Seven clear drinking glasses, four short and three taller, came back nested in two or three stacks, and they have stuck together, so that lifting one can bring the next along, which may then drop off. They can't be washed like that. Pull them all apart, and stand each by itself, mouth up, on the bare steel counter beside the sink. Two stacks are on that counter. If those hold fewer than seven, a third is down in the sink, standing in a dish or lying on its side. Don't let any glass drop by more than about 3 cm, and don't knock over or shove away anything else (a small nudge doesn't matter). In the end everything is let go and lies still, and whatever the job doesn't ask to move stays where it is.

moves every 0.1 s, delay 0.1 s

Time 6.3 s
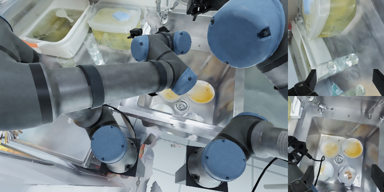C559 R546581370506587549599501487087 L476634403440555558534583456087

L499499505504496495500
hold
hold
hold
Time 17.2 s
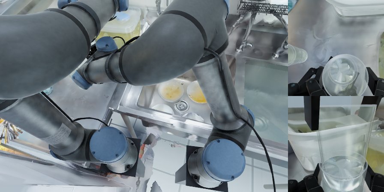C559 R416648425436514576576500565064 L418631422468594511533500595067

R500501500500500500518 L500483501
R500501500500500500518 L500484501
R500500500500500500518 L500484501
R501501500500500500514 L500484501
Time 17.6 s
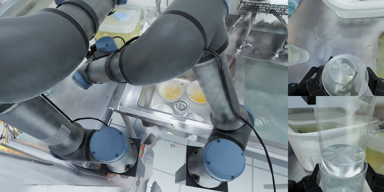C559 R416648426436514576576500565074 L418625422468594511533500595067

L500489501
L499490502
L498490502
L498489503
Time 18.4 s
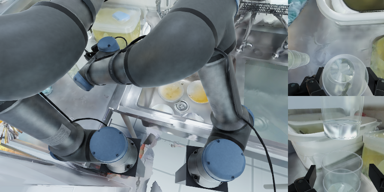C559 R421643420436514576576500565082 L414613428468594511533500595067

hold
hold
hold
R505508494
R517525479
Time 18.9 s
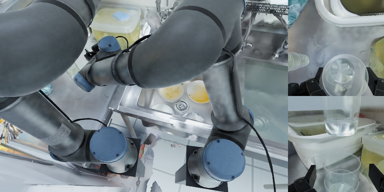C559 R421643420436514576576500565082 L414613428468594511533500595067

R529540465
R528535466
R516518482
R505504495
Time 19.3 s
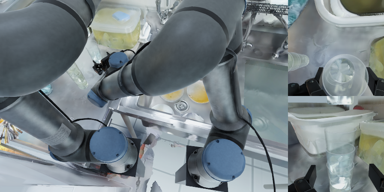C559 R429655410436514576576500565082 L414613428468594511533500595067

hold
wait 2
L483506504502496502490
L451518509505490504490
L436523509506488506490
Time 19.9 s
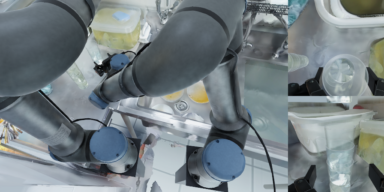C559 R430656409436514576576500564082 L408615429465593512528498596067

L458516505504492504490
L487506501
hold
hold
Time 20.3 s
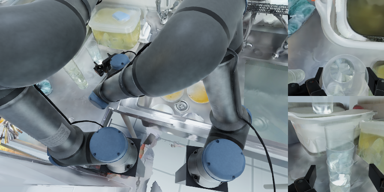C559 R430656409436514576576500564082 L397619430461591513521495598067

hold
L500513507499501499490
L501546524497504498490
L503588541496506497490
L503616545495508497490
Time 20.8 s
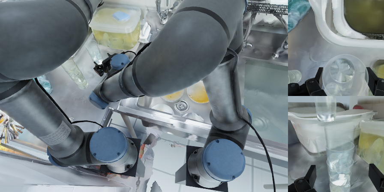C559 R430656409436514576576500564082 L397629435463592513524496597067

L503615536496507497490
L502584521497506497490
L501541508498503499490
L500511501
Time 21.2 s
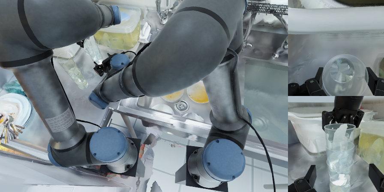C559 R430656409436514576576500565082 L399666447468594511532500595067

hold
hold
hold
L500504501
L500508500
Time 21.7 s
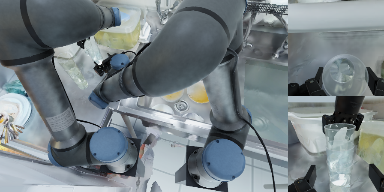C559 R430656409436514576576500565082 L398666447467594511532500595067

L500511500
L500511499
L500509500
L500507500
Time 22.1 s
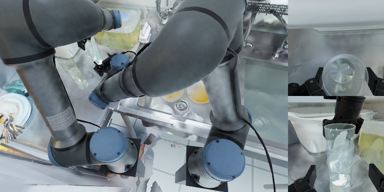C559 R430656409436514576576500565082 L398670447467594511532500595067

L500504500500500500514
L500502499500500500514
L500501499500500500514
L500501499500500500510
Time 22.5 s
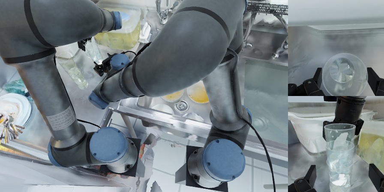C559 R430656409436514576576500565082 L398670447467594511532500595076

hold
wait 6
L500483500
L500466500
L507449492
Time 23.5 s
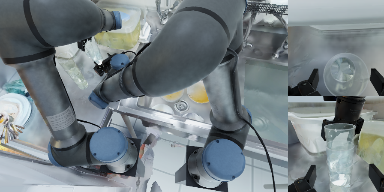C559 R430656409436514576576500565082 L398668447467594511532501595082

L513445484
L523449471
L528456464
L532462459
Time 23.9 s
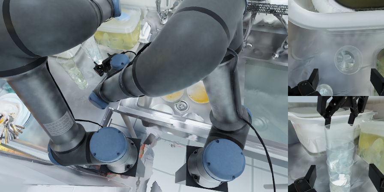C559 R430656409436514576576500565082 L404649440467594511532500595082

L532461459
L529466463
L526470468
L515483482
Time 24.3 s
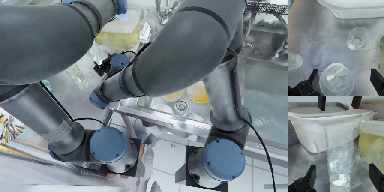C559 R430656409436514576576500565082 L416635425467594511532500595082

L506492492
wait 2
R496500504 L499505500
R492501509 L499509500
R489502512 L499513500
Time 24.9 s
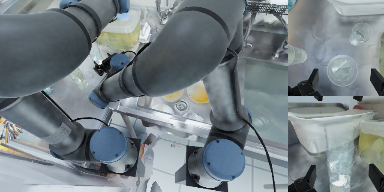C559 R429655411436513576576500564082 L418634423467594511532500595082

R489504512 L500513500
R489504511 L499513500
R489504512 L499513500
R490504512 L499513500
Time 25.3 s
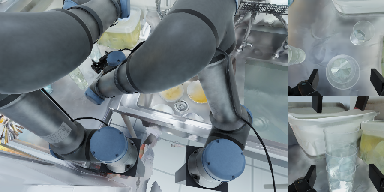C559 R425656414436513576576500564082 L418638423467594511532500595082

R490504512 L500513500
R490504511 L500512500
R490504512 L500513500
R490504512 L500513500
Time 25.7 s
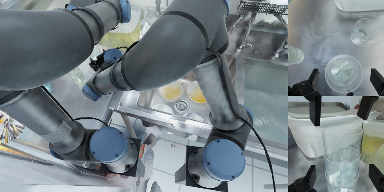C559 R421656419436513576576500564082 L418643423467594511532500595082

R490504512 L500513500
R490504511 L500512500
R491504511 L500511500
R492504509 L500509500
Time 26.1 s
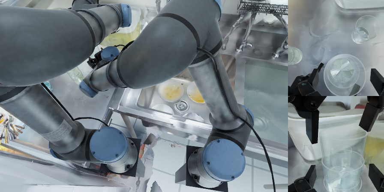C559 R418657423436513576576500564082 L418647423467594511532500595082

R493504508 L500508500
R496503504500500499460 L500505500500500500460
R498503502500500499460 L500502500500500500460
R500502500500500500460 L500500500500500500460
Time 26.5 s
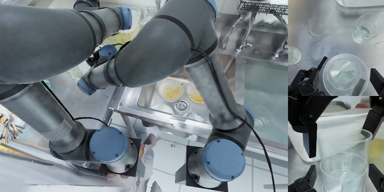C559 R416658425436514576576500564073 L418649423467594511532500595074

R500501500500500500460 L500500500500500500460
R499501500500500500460 L500500500500500500460
R499501500499500500460 L500500500500500500460
hold
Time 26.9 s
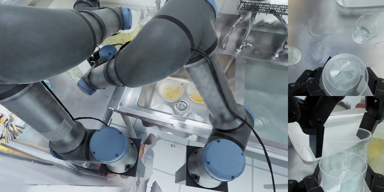C559 R416658425436514576576500564064 L417649423467594511532500595067

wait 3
L500499500
L500498500
L500492500
L500487500
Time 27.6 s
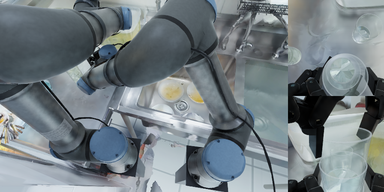C559 R416658425436514576576500564064 L417649423467594511532500595067

L500483501
L500484501
L500484501
L500484500
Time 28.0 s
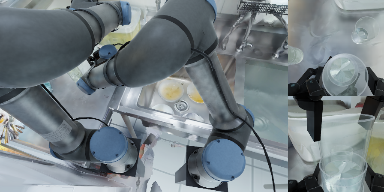C559 R416658425436514576576500564064 L418644422467594511532500595067

L500483501
L500483501
R501501500500500500517 L500484501
R501501500500500500517 L500484501
